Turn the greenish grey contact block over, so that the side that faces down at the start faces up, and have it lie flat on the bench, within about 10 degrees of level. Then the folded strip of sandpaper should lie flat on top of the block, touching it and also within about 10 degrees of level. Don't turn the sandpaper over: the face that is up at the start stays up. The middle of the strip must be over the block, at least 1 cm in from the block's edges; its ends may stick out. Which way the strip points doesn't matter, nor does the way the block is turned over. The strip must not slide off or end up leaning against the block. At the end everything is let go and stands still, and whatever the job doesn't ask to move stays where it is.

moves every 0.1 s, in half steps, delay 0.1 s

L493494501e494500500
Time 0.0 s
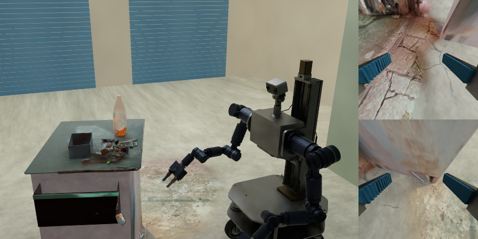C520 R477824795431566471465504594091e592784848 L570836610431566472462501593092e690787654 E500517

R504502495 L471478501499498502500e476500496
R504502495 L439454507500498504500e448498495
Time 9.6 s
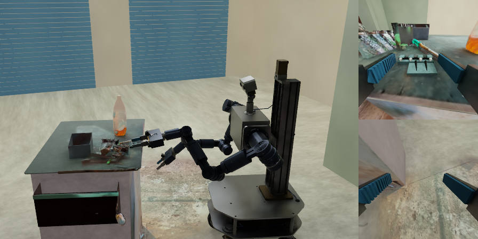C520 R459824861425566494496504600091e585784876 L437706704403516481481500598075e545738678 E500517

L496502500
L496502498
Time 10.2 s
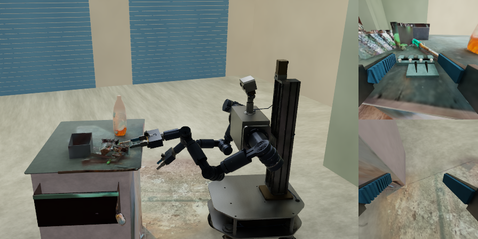C520 R459824861425566494496504600091e585784876 L436706704403516481481500598075e545737678 E500517

hold
hold
L500502498498500500460
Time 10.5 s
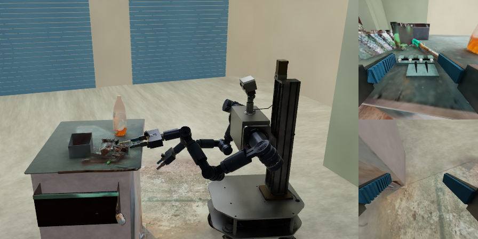C520 R459824861425566494496504600091e585784876 L436706704403516481481500598075e545737678 E500517

L500500500500500500460
L500500500500500500460
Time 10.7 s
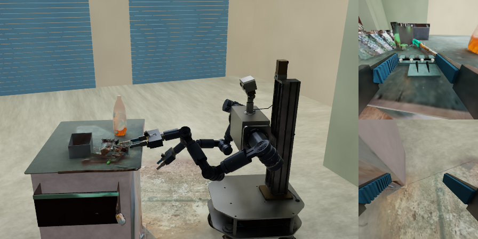C520 R459824861425566494496504600091e585784876 L435706704403516481481500598066e545737678 E500517

L500500500500500500460
L500500500500500500460
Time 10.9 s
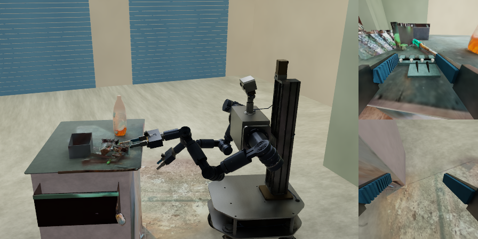C520 R459824861425566494496504600091e585784876 L435706704403516481481500598066e545737678 E500517

L502488500
L506478501
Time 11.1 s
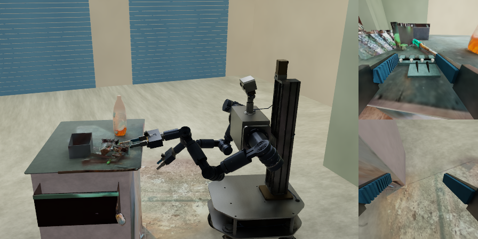C520 R459824861425566494496504600091e585784876 L435706704403516481481500598066e545737678 E500517

L506474501
L507476493500502504490
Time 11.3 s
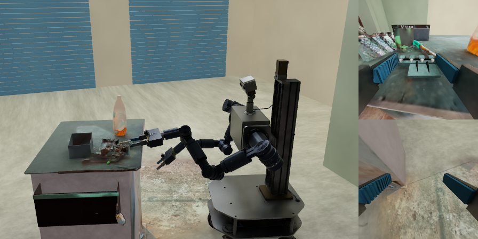C520 R459824861425566494496504600091e585784876 L436704704403516481481501598066e545736678 E500517

L509478487499506506490
L510480483497506506490
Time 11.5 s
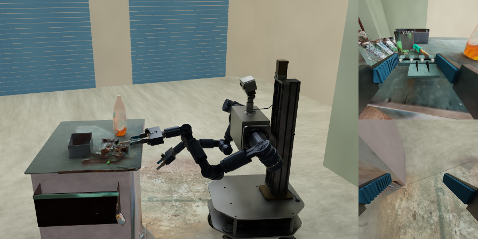C520 R459824861425566494496504600091e585784876 L437701703403514482482500598066e545736677 E500517

L507482485499506506490
L508484483499506508490
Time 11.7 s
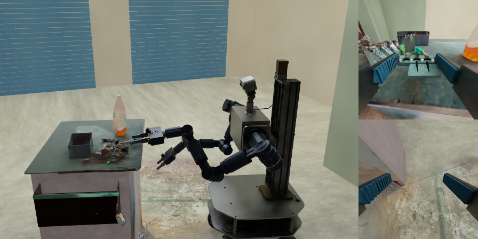C520 R459824861425566494496504600091e585784876 L438699702402512484484501599066e545737674 E500517

L510484479497506508490
L510486479497508508490
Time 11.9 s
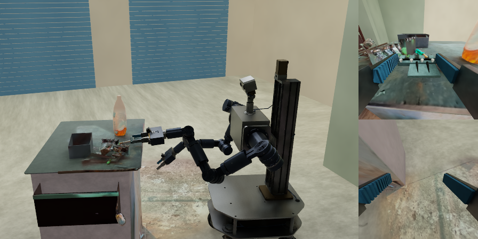C520 R459824861425566494496504600091e585784876 L439697700401509487487501599066e545739671 E500517

L508486479499508508490
L506490482499504506490
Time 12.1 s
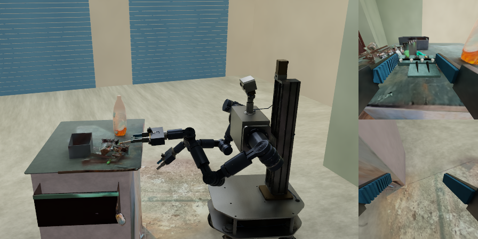C520 R459824861425566494496504600091e585784876 L440696698401506490490501599066e546740667 E500517

L503496492454504498490
L500500498410504492490
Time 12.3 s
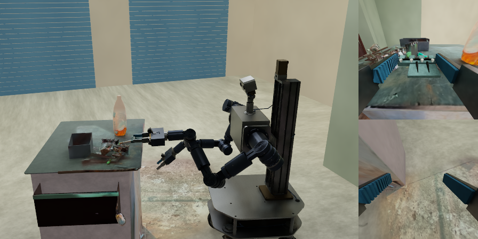C520 R459824861425566494496504600091e585784876 L440695696400505491492509599066e546740664 E500517

L500498496400504491490
L500498496400504491490
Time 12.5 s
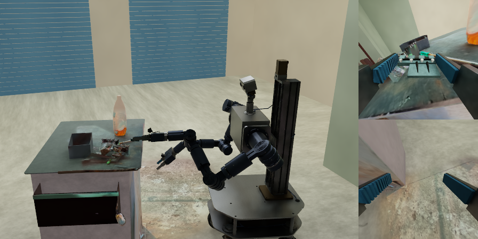C520 R459824861425566494496504600091e585784876 L440695696400504492495544590066e545736657 E500517

L500496496400504493490e495460463
L500496496402502494490e498470478
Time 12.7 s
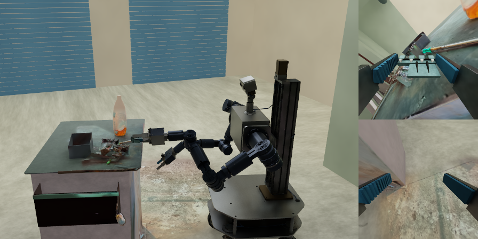C520 R459824861425566494496504600091e585784876 L440695696400504492498575566066e544730651 E500517

L500500500402502492490
L500498500400504491490
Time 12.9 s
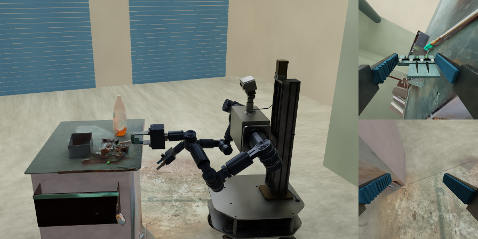C520 R459824861425566494496504600091e585784876 L440695696400504492501594533066e544726648 E500517

L500496496402504492490e500458476
L500496496402502492490e499472488
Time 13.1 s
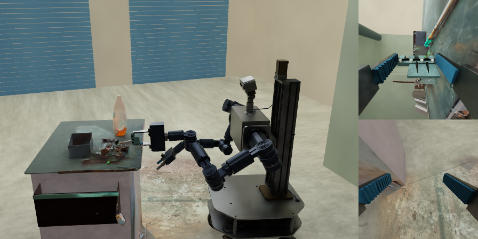C520 R459824861425566494496504600091e585784876 L441695696400504492504600494066e544719644 E500517

L500500500402504492490
L500498500402504492490
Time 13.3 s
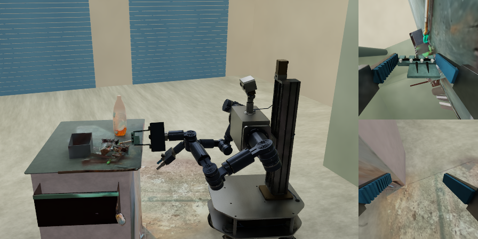C520 R459824861425566494496504600091e585784876 L441695696400504492507590457066e544717643 E500517

L500498498402502492490e500508504
L500500500402504492490e500512504
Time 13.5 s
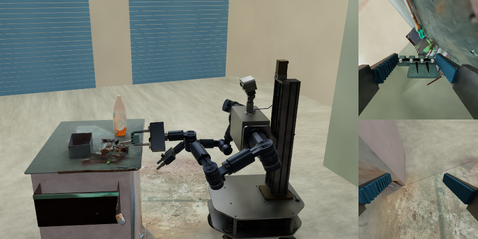C520 R459824861425566494496504600091e585784876 L441694695400504491509566425066e544715642 E500517

L500500500402504492490
L500500500400504491490
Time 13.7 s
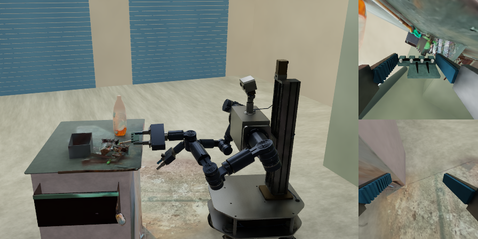C520 R459824861425566494496504600091e585784876 L440695696400504491510532406066e544716643 E500517

L500498498446502495490e500508502
L500500498492500499490e500510504
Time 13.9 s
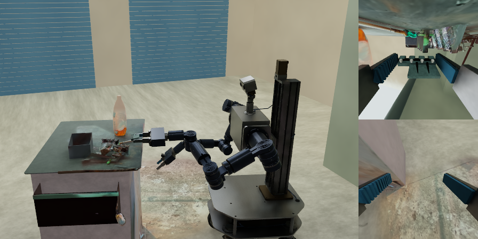C520 R459824861425566494496504600091e585784876 L440694696400504491509501400066e544715643 E500517

hold
hold
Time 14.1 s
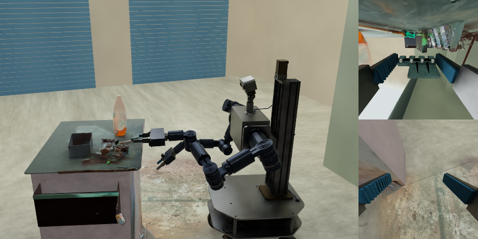C520 R459824861425566494496504600091e585784876 L440694695401504491509499400066e544716643 E500517

hold
L496508500
L494516499
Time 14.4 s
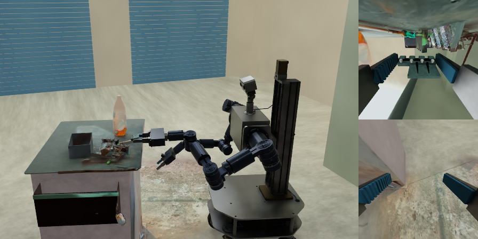C520 R459824861425566494496504600091e585784876 L440695695401504491509499400066e544716643 E500517

L494518499e503544514
L494518499e504556520
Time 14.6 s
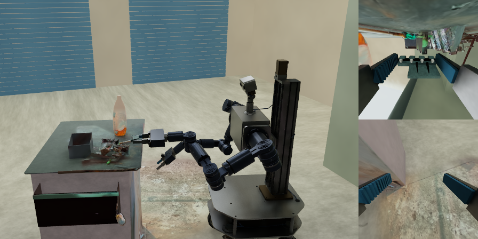C520 R459824861425566494496504600091e585784876 L440696695400504491509499400066e544719643 E500517

L496520502
L496516502502500500490
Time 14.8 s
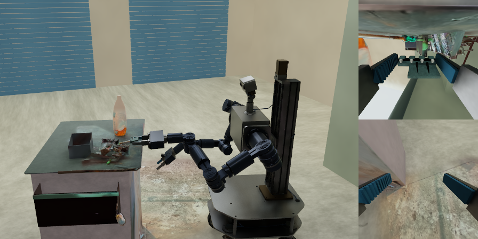C520 R459824860425566494496504600091e585784876 L439699695400504491509499400066e544724645 E500517

L496512500e505538516
L498508500e506546523
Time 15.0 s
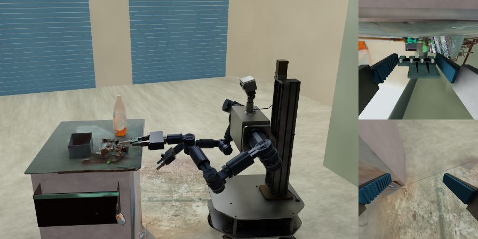C520 R459824860425566494496504600091e585784876 L439700695400504491509499400066e545726646 E500517

L498512502
L498512500
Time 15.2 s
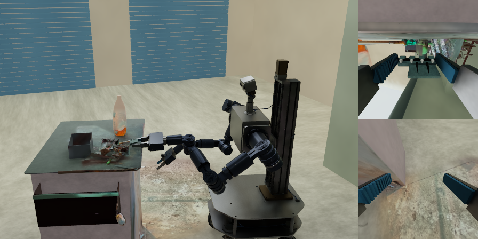C520 R459824860425566494496504600091e585784876 L438701695401504491509500400066e545731648 E500517

L498510500e506534519
L498508500e508540527
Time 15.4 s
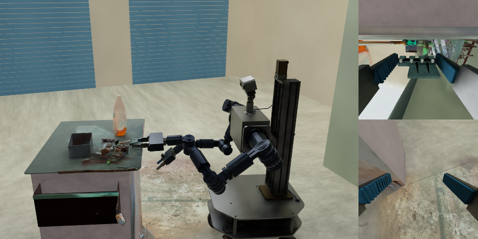C520 R459824860425566494496504600091e585784876 L438701695400504491509499400066e546732649 E500517

L498510502
L498508500
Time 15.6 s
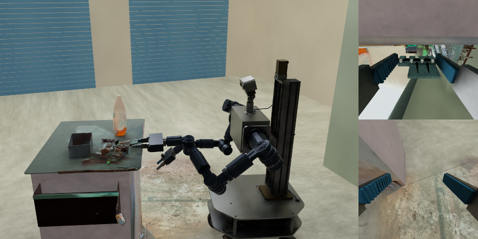C520 R459824860425566494496504600091e585784876 L438703695400504491509500400066e546736652 E500517

L500506500
L500504500e506526519
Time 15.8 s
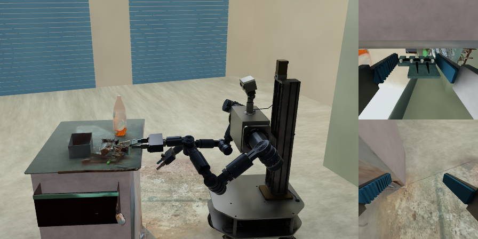C520 R459824860425566494496504600091e585784876 L438703695400504491509500400066e547737652 E500517

L498504500e508528523
L498508502
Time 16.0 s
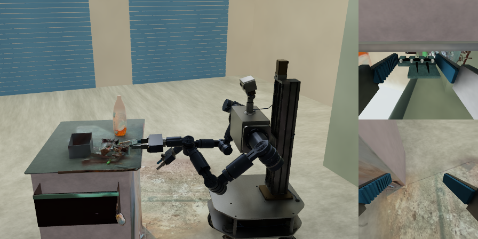C520 R459824860425566494495504600091e585784876 L438704695400504491509500400066e547739654 E500517

L500506502
hold
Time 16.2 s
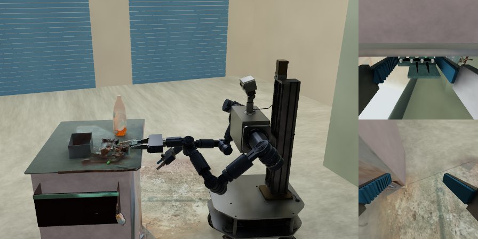C520 R459824860425566494495504600091e585784876 L438704696400504491509500400066e548740655 E500517

L500502500
L500504500e505516510
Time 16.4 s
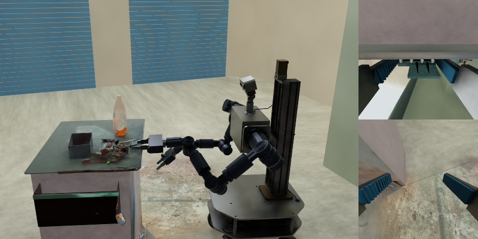C520 R459824860425566494495504600091e585784876 L438704695400504491509500400066e548741655 E500517

L500504500e507518513
L500506500
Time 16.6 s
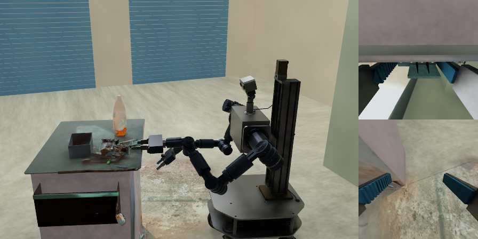C520 R459824860425566494495504600091e585784876 L438705695400504491509500400066e548742656 E500517

L500504500
L500504500
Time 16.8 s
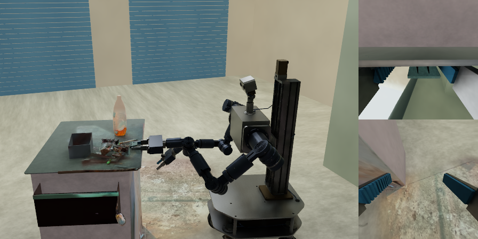C520 R459824860425566494495504600091e585784876 L438706695400504491509500400066e548743656 E500517

L500504500
hold
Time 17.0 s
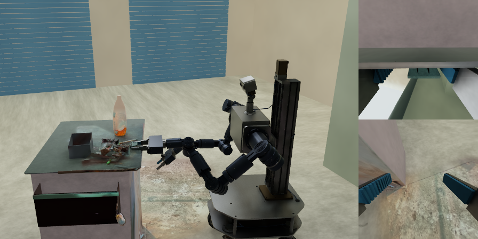C520 R459824860425566494495504600091e585784876 L438706695400504491509500400066e549743656 E500517

hold
hold
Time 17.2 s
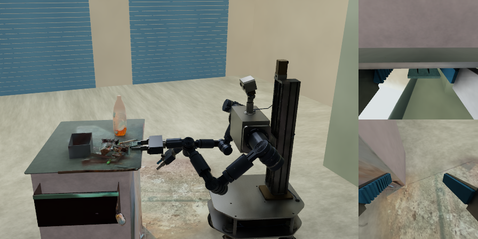C520 R459824860425566494495504600091e585784876 L438706695400504491509500400066e549743656 E500517

hold
L500500500500500502514
L500500500500500502511
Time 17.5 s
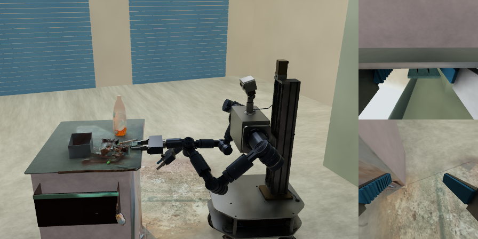C520 R459824860425566494495504600091e585784876 L438706696400503491509500400068e549743656 E500517

L500500500500500500506
hold
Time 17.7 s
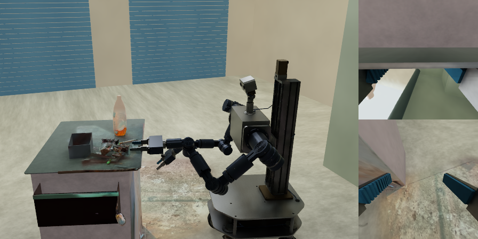C520 R459824860425566494495504600091e585784876 L438706696400503491509500400078e549744656 E500517

hold
hold
